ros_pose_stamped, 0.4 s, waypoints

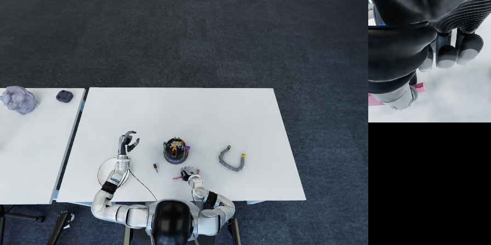R 229 -18 26, -26 63 -73, 96 27 -11, 5, tips -42 82 124, -38 101 124, -32 75 77, -47 78 73, -57 81 60. L 351 222 276, 59 -80 3, 68 52 52, 27, tips 13 77 131, 11 117 130, 14 81 76, 29 84 75, 42 84 66. Camera -6 -28 1121, 48 2 -88, 8 -100 2
right_pose: {position: {x: 0.2289, y: -0.0182, z: 0.0261}, orientation: {x: -0.578, y: -0.729, z: -0.181, w: 0.320}}
right_gripper: {position: 0.0047}
right_thumb: {thumb_x: -0.0416, thumb_y: 0.0825, thumb_z: 0.1244}
right_index: {index_x: -0.0383, index_y: 0.1010, index_z: 0.1240}
right_middle: {middle_x: -0.0325, middle_y: 0.0754, middle_z: 0.0773}
right_ring: {ring_x: -0.0471, ring_y: 0.0778, ring_z: 0.0729}
right_little: {little_x: -0.0570, little_y: 0.0807, little_z: 0.0599}
left_pose: {position: {x: 0.3513, y: 0.2217, z: 0.2764}, orientation: {x: 0.469, y: 0.515, z: -0.140, w: 0.704}}
left_gripper: {position: 0.0268}
left_thumb: {thumb_x: 0.0133, thumb_y: 0.0770, thumb_z: 0.1314}
left_index: {index_x: 0.0111, index_y: 0.1169, index_z: 0.1302}
left_middle: {middle_x: 0.0139, middle_y: 0.0813, middle_z: 0.0764}
left_ring: {ring_x: 0.0291, ring_y: 0.0838, ring_z: 0.0747}
left_little: {little_x: 0.0424, little_y: 0.0844, little_z: 0.0662}

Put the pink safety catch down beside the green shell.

right_pose: {position: {x: 0.2278, y: -0.0178, z: 0.0178}, orientation: {x: -0.577, y: -0.729, z: -0.180, w: 0.321}}
right_gripper: {position: 0.0000}
right_thumb: {thumb_x: -0.0416, thumb_y: 0.0822, thumb_z: 0.1245}
right_index: {index_x: -0.0383, index_y: 0.1011, index_z: 0.1240}
right_middle: {middle_x: -0.0325, middle_y: 0.0754, middle_z: 0.0774}
left_pose: {position: {x: 0.3512, y: 0.2215, z: 0.2773}, orientation: {x: 0.476, y: 0.513, z: -0.136, w: 0.702}}
left_gripper: {position: 0.0314}
left_thumb: {thumb_x: 0.0135, thumb_y: 0.0776, thumb_z: 0.1311}
left_index: {index_x: 0.0113, index_y: 0.1160, index_z: 0.1300}
